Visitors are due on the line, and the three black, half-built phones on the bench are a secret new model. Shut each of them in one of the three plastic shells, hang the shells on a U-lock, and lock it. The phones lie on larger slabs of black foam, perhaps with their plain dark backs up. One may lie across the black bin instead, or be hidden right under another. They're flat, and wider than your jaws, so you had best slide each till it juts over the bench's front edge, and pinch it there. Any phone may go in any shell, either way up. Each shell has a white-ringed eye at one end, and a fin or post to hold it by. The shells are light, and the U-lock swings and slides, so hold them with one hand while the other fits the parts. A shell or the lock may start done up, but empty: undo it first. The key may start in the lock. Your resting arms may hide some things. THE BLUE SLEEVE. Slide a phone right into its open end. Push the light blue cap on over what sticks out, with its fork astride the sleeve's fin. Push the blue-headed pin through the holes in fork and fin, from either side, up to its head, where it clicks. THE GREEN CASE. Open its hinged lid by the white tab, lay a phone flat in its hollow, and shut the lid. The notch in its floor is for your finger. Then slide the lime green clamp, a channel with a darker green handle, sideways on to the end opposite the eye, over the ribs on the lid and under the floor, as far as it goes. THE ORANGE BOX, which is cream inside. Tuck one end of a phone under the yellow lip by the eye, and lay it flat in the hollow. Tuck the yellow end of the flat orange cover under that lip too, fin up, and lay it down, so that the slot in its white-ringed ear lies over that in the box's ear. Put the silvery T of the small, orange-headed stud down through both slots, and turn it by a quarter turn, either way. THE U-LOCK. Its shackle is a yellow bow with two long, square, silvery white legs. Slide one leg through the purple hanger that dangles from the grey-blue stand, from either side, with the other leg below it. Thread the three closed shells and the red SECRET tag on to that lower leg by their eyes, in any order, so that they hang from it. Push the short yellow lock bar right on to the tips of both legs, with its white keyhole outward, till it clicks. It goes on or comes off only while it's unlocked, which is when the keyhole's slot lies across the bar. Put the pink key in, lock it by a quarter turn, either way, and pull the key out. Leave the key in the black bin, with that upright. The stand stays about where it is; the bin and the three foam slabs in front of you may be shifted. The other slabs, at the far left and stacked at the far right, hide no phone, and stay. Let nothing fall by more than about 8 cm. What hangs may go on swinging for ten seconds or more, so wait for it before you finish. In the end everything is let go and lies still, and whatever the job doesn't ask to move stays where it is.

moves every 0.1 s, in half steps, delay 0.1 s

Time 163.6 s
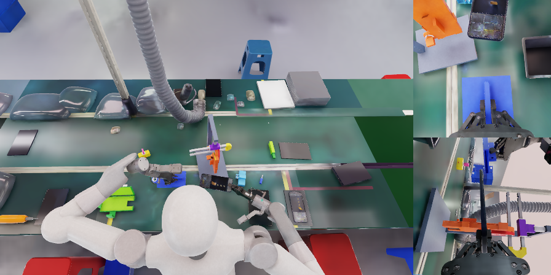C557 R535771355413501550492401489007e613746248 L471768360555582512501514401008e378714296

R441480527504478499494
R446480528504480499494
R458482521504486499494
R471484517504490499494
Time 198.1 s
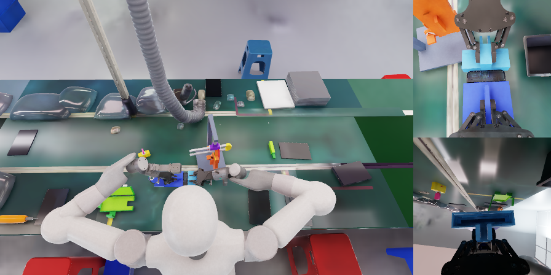C557 R487769361415553507501515401020e611709320 L469768361555583513502514401008e378714296

R484494496499500498490 L505498496
R482490495501498498490 L505498496
R480488495501498498490 L507498496
R482488495 L507498496
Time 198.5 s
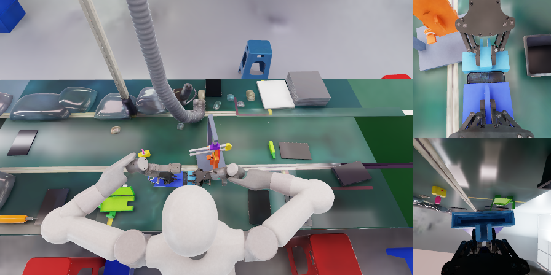C557 R486771361418556508500514401020e610708322 L469768361555583513502514401008e378714296

R486486494 L507498496
R488486495 L507498496
R488486495 L507498496
R488488495 L507498496
R488488495 L507498496
R488488495 L507498496
R489488497 L507498496
R489488497 L507498496
R488488495 L507498496
R488488495 L507498496
R489488497 L507498496
R489488497 L507498496
R495488497502496508490 L507498496
R502488499501494512490 L507498496
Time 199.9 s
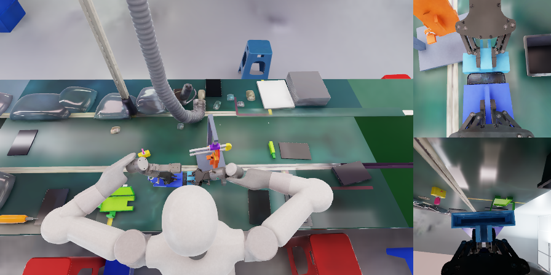C557 R485771361418556508501515401020e609708322 L469768361555583513502514401008e378714296

R513492500500496513490 L507498496
R520498503499498511490 L507500496
R520500503
R520502503500500500490
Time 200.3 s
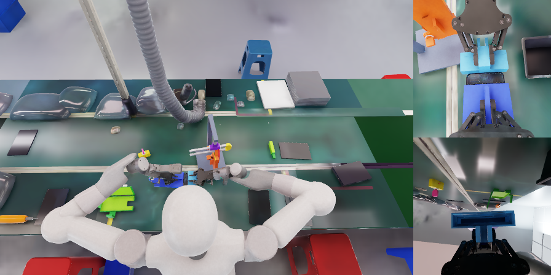C557 R488769361413550505503515401020e611709320 L471768360555582512501514401008e378714296

R511500501
R503498503
hold
hold
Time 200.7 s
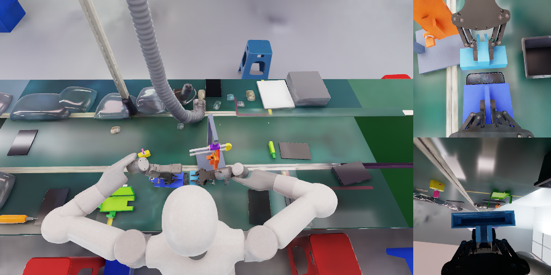C557 R490769361414550505503515401020e612710319 L471768360555582512501514401008e378714296

R498502501500500506490
R496504499500500513490
R494514500500500521490
R492516500500498527490
R493518498496500522490
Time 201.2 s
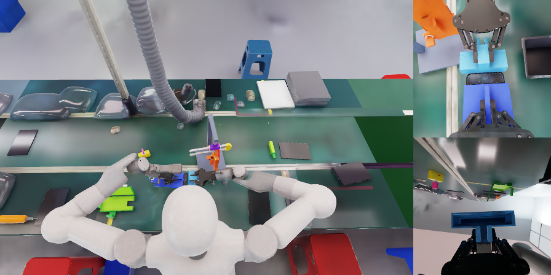C557 R488769361408539505502516401020e612712319 L471768360555582513501515401008e378714296

R489514497496500514490
R485506498500500506490
R482498497
R486492494500498500490 L503498497
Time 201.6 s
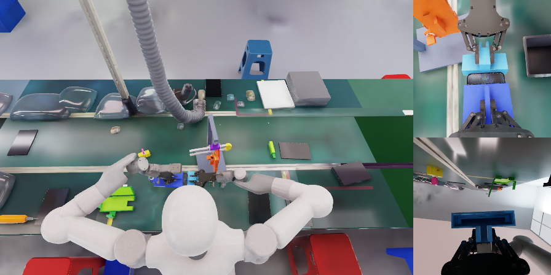C557 R487772362405531505500515401020e612716319 L470768361555583513502515401008e378714296

R490488493499498498490 L505498496
R490484493499498498490 L505498496
R492482494499498498490 L505498496
R486482494501500496490 L505498496
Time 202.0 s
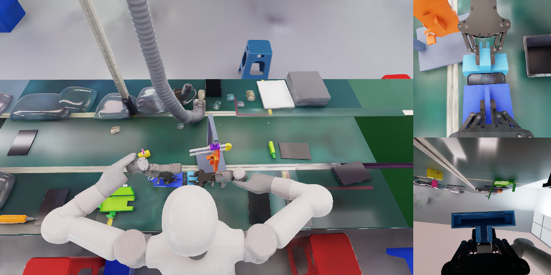C557 R487772361406535505500514401020e611715320 L470768361555583513502514401008e378714296

R479484493502500491490 L505498496
R476484495502500491490 L505498496
R475482493502498493490 L505498496
R479480492 L507498496
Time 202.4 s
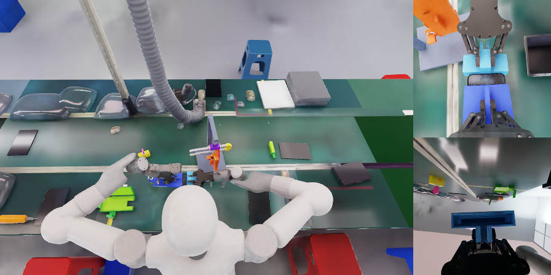C557 R485772362410543506500514401020e611713321 L469768361554583513502514401008e378714296

R483480492 L507498496
R486484494 L507498496
R488484493 L507498496
R488484493 L507498496
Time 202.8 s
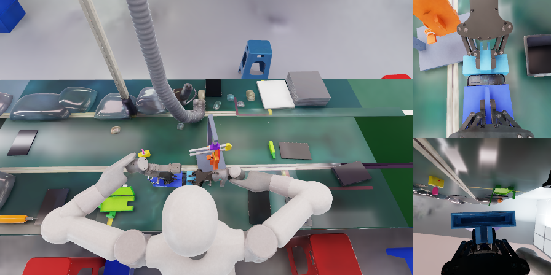C557 R485772361410544506500514401020e610713322 L469768361555583513502514401008e378714296

R488484493 L507498496
R488486493 L507498496
R488486493 L507498496
R488486493 L507498496
R488486493 L507498496
R488486493 L507498496
R488486493 L507498496
R488486493 L507498496
R494490495500496508490 L507498496
R499494498501494512490 L507498496
R513502502501496516490 L507498496
R521510502499496519490 L507498496
R521512502498498515490 L503498497
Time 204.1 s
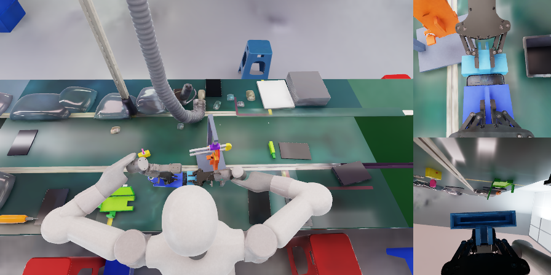C557 R486771361406535503503516401020e611714321 L470768360555582513501514401008e378714296

R518514503498500509490
R509508502
R502506501
hold
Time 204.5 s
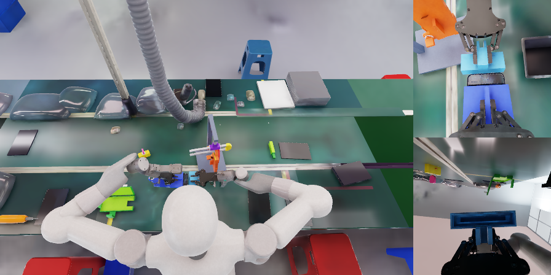C557 R488772362404529502502515401020e612717320 L471768360555582512501514401008e378714296

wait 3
L490500501500500494493
L482500501501500489493
L473506501498498486493
L471510500497496484493
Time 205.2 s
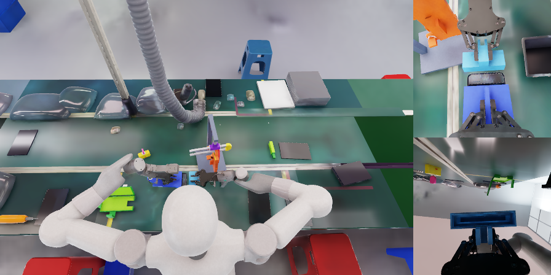C557 R489773362404529502502515401020e612717320 L469768360558580513501515401008e377714293

L466526506496486487493
L468540511495478489493
R515496500 L463560515494468487493
R529494500 L453576518491460484493
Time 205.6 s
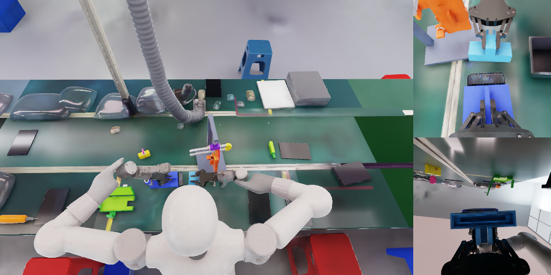C557 R489773361404529502502515401020e612717319 L462773363566573519514513402008e375716285

R553492503501506502490 L448584515489458482493
R567488501501512504490 L449582517491458484493
R587488498500526508490 L458570512492466488493
R600484494500538513490 L466560506493474490493
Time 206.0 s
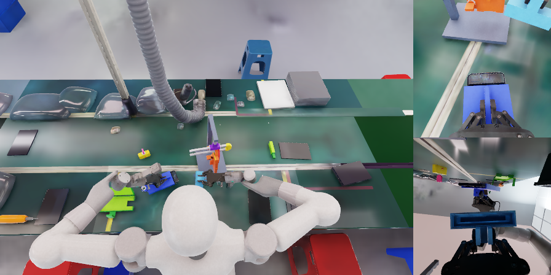C557 R500771362404527508496516401020e618716309 L452788368566566536544505410008e373718278

R605488490498542513490 L480554504496484493493
R603488489500540513490 L489554499495492497493
R591490490499536511490 L499540498
R581494491498532509490 L503530497
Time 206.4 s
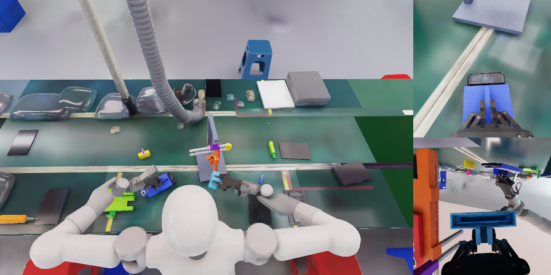C557 R521768360408518535467514407020e626714285 L448798369564565541553501415008e374720278

R593490492500538513490 L501520498
R612488490498546515490 L501516498
R629488485496552516490e485448406 L502512499e502512499
R639486485499554517490e480438425 L504512499e501512498
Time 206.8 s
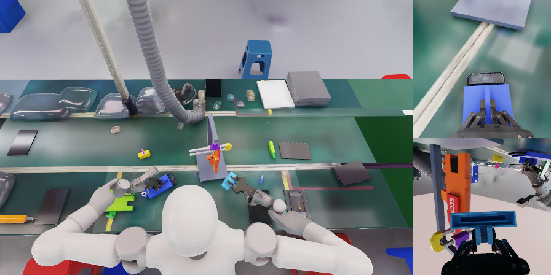C557 R541764359421509560440510420020e626709264 L448801369564565541553501415008e374721279

R642494480496554516490 L503508497
R643492482497556518490 L501506498
R643488482497556518490 L501502498
R643488482499556517490e481456478
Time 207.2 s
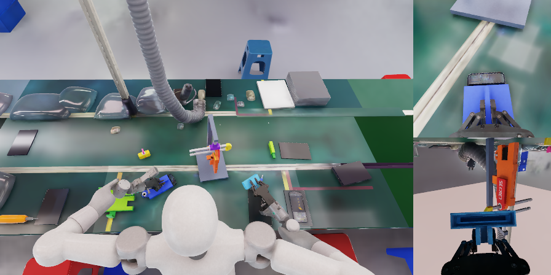C557 R571761356450500587413499450020e622699251 L448802369564565541553500415008e374722279

R637486483501554516490e485458492
R628492482496550516490
R616494489496548516490
R598498499498544515490
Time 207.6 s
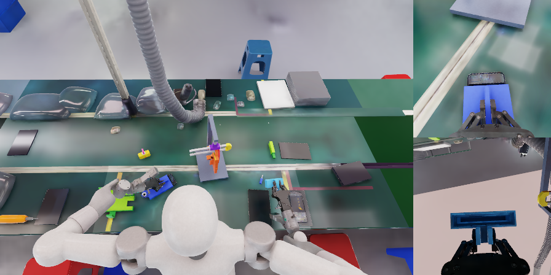C557 R599758353487497599402487487020e618693247 L448803369564565541553500415008e374722279

R582506518497546518490
R578512532493550521490
R557522546493550525490
R547524553493550525490
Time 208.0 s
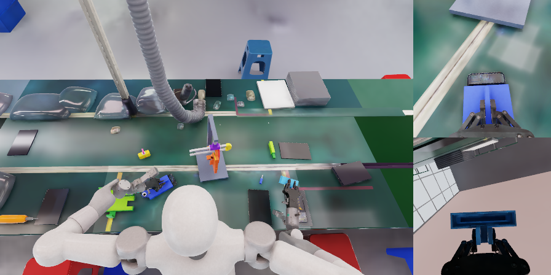C557 R617761356520501598405476520020e619695246 L448803369564565541553500415008e374722279

R528528546489546526490
R518528534484544525490
R506532515477544529490
R498534501474544533490
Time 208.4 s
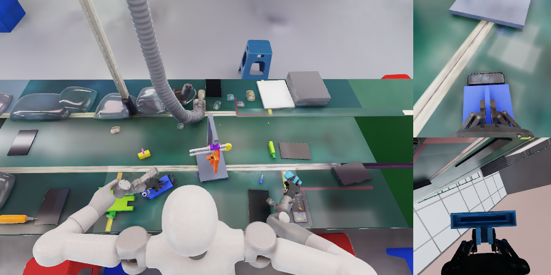C557 R627770363557522579429464561020e625705258 L448803369564565541553500415008e374722279

R485532486471542536490
R478534475469542536490
R477532469469540536490
R480536466469534542490
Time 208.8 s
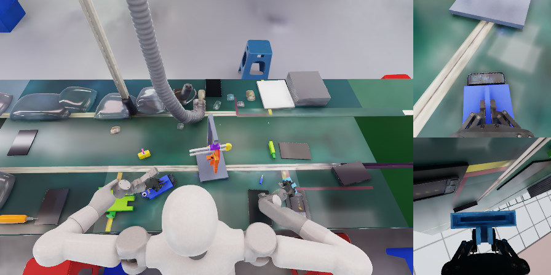C557 R625779357568555548464468587020e627709268 L448803369564565541553500415008e374722279

R488526474475528522490e496448551
R488524474472530519490e493438575
R476550453459542531490e484432603
R468562447453548539490e481438606
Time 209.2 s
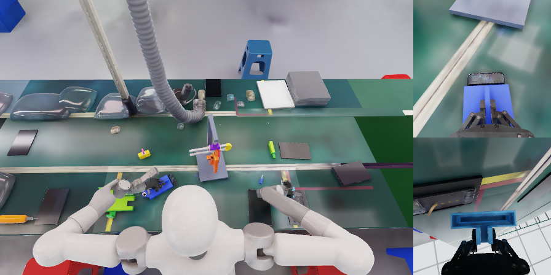C557 R625783352564571529484475596020e626703275 L448803369564565541553500415008e374722279

R456568450450548544490e482456603
R452574464459538539490e484476594
R453574476469528530490e485490584
R469562486482516518490e487496564
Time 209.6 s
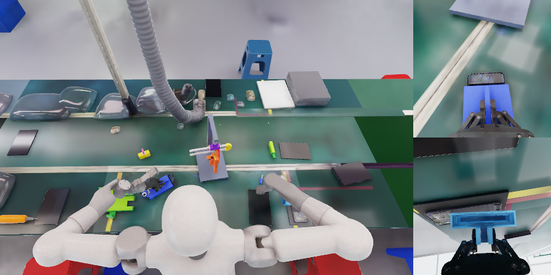C557 R622792345553585501508494599020e624697285 L448803369564565541553500415008e374722279

R491544492493504504490
R501524498
R499514498
R500508500e490482517
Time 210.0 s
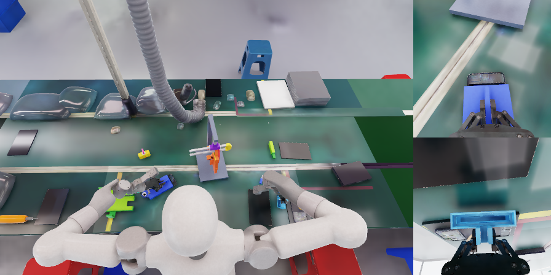C557 R620800344549587494513500599020e623696292 L448803369564565541553500415008e374722279

R501508502e489478520
R507502502
hold
hold
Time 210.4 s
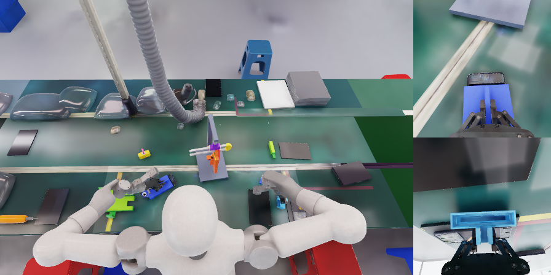C557 R620801344549587494513500599020e622694295 L448803369564565541553500415008e374722279

hold
R502500499500498500523 L500500500500500500521
R500500500500500500523 L500500500500500500521
R498500501500500500519 L498500501500500500516
